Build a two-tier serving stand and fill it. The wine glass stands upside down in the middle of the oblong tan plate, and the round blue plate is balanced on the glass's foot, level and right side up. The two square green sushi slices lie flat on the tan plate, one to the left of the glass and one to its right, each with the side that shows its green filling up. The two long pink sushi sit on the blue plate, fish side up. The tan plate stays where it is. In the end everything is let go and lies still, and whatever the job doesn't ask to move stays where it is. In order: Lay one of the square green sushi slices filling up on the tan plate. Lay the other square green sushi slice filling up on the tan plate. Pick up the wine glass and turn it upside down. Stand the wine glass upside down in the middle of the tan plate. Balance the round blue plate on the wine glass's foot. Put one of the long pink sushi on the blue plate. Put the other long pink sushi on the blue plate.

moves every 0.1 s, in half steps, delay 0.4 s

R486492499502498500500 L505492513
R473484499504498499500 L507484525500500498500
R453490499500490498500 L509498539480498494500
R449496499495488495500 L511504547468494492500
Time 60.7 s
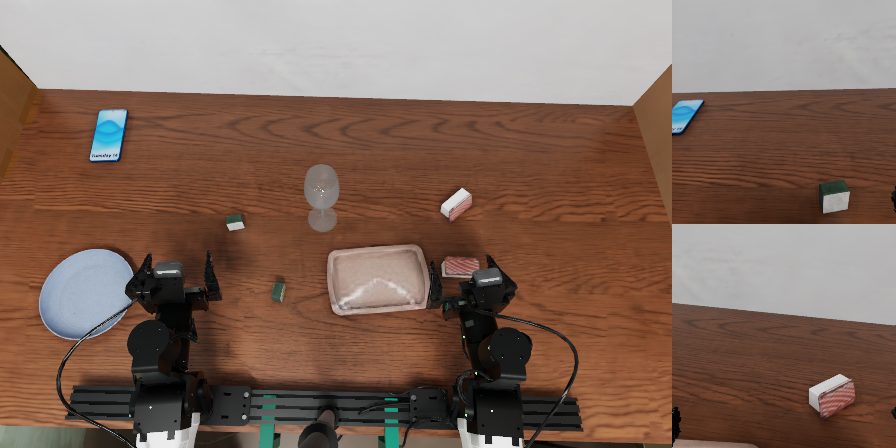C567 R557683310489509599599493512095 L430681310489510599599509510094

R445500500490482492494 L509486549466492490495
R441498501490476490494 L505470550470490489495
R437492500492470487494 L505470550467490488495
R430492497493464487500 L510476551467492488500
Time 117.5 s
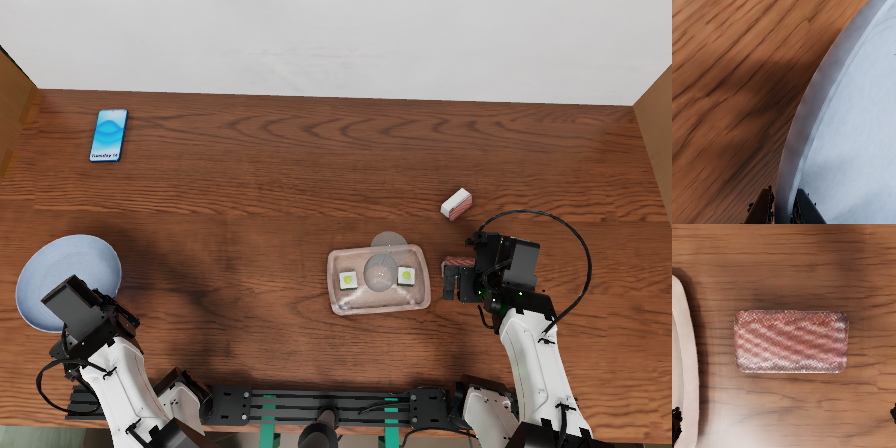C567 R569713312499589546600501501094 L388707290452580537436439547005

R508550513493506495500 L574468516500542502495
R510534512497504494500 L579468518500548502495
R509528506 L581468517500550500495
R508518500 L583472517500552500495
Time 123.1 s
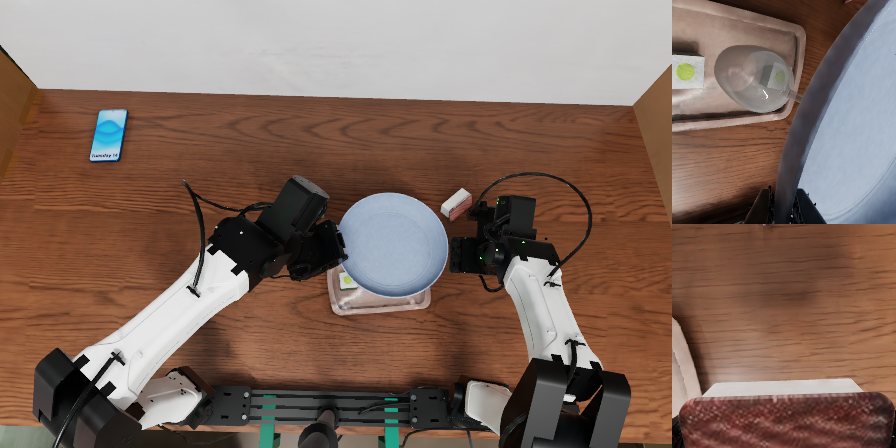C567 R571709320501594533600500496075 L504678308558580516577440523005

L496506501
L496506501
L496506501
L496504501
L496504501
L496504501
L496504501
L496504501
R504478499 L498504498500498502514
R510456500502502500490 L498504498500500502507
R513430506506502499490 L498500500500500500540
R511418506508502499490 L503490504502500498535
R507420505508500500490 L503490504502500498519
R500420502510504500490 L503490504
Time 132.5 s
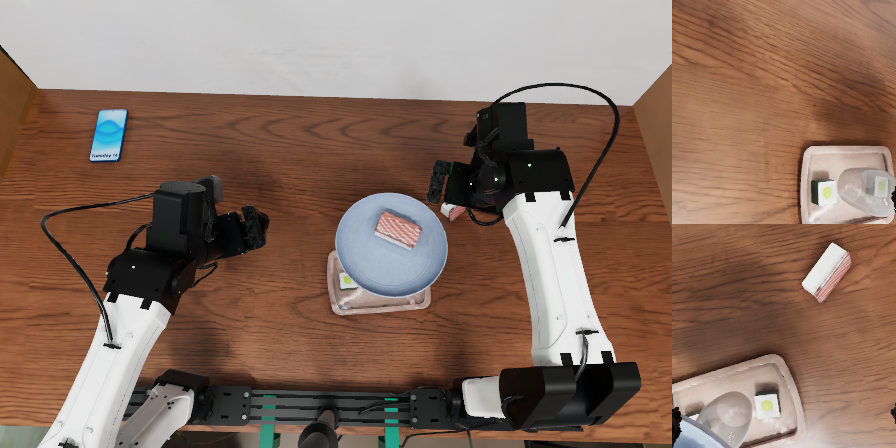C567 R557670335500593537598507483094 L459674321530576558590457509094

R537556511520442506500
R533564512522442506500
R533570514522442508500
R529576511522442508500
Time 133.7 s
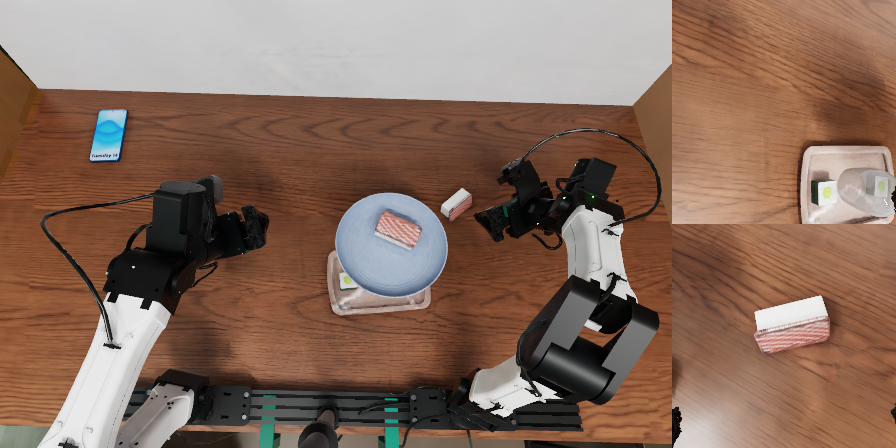C567 R582699344464578551586506551094 L459674321530576558590457509094

R495530507507490505500
R497530507503492506500
R493530503501494506500
R491526504501496506500
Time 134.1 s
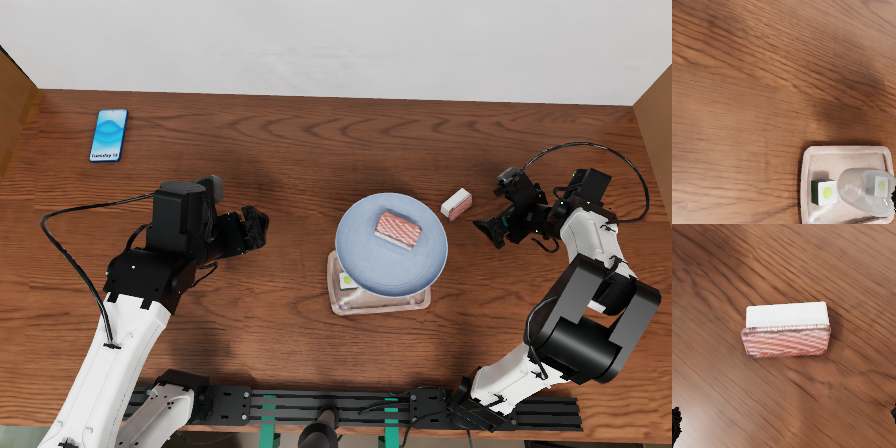C567 R583706346457574552578500563094 L459674321530576558590457509094

R489524506501496506500
R487528505500496508500
R485530505498496509500
R480528504498498509500
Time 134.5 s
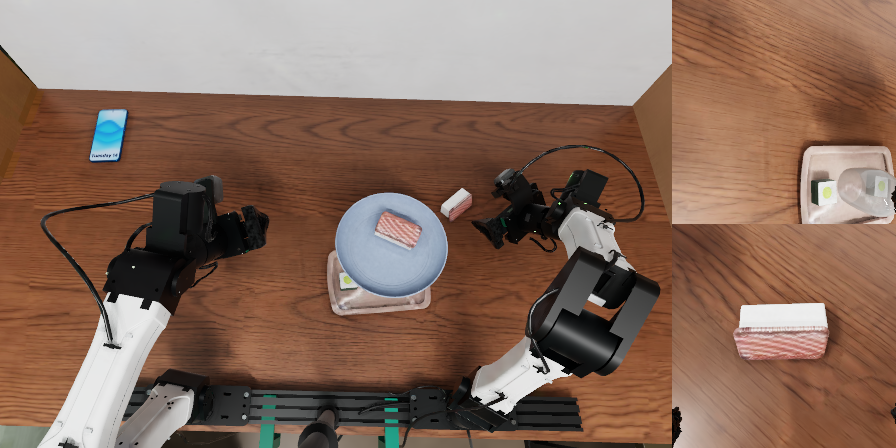C567 R583709347457573553576498565094 L459674321530576558590457509094

R482522503498498509500
R486520499498498509500
R489518498498498509500
R489516498497498507500
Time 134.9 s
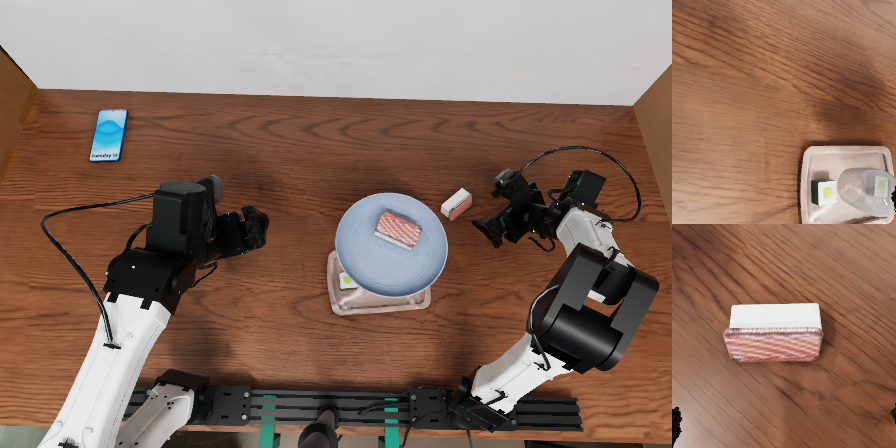C567 R584711349457573553576497565094 L459674321530576558590457509094

R489516498497498507500
R489516498497498507500
R489514498497498507500
R491508498
R494502499
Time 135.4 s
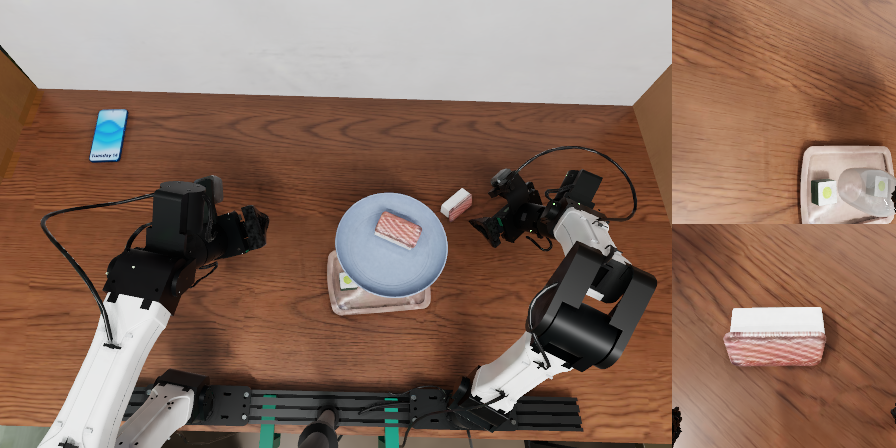C567 R583711349456573553576498565094 L459674321530576558590457509094

hold
hold
hold
hold
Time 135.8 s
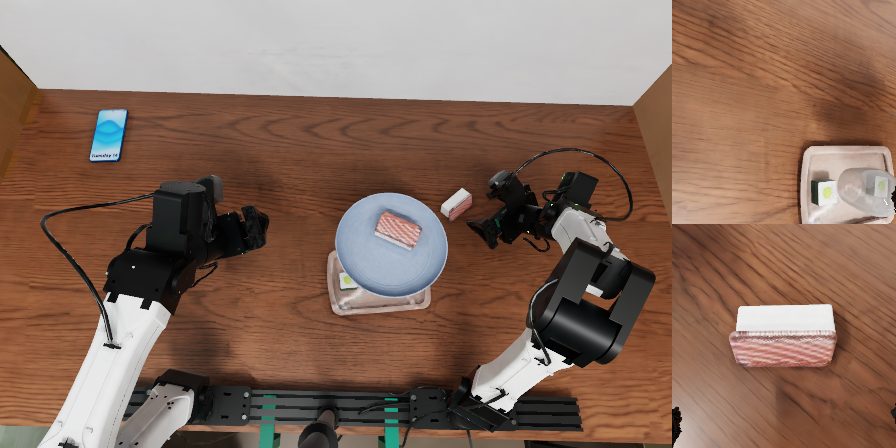C567 R582713349454572552575500566094 L459674321530576558590457509094

R495508507500502498500
R488516514497502496500
R480530522491502494500
R477542529486504488500
R487540529488506488500
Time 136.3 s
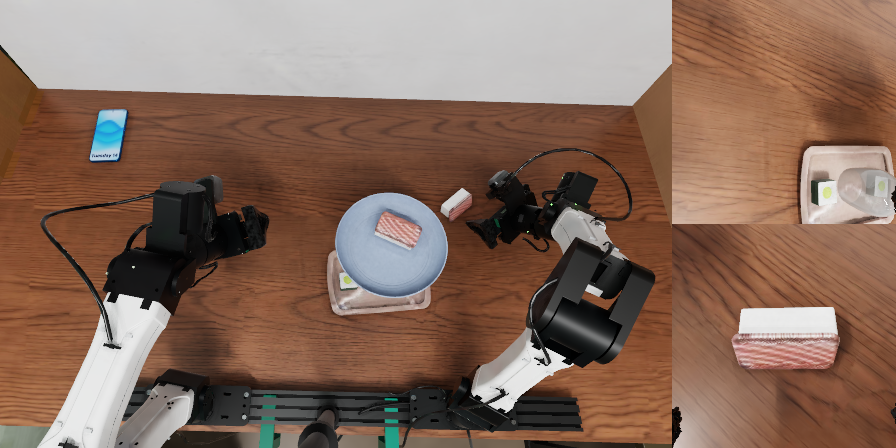C567 R581713349454572552575500566094 L459674321530576558590457509094

R498530531494506489500
R513510526498508490500
R516498521500506492500
R518488521502504491500
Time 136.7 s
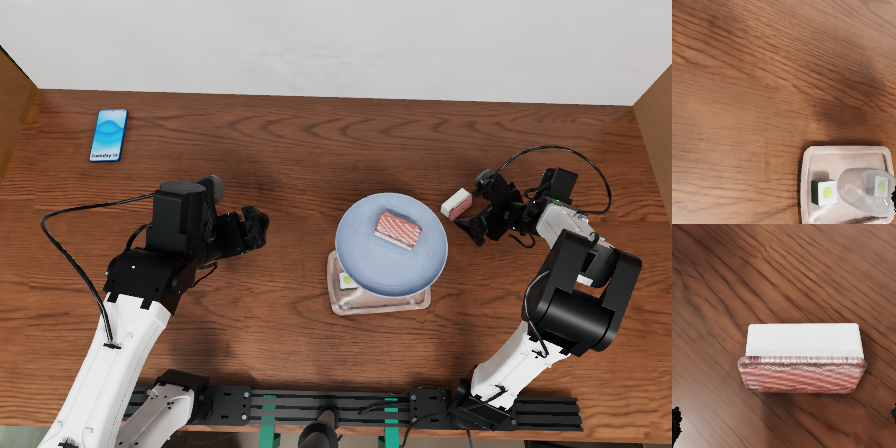C567 R575719351453574548574503567094 L459674321530576558590457509094

R518488521504504491500
R518486521504502491500
R516488519504502491500
R513490514503502493500
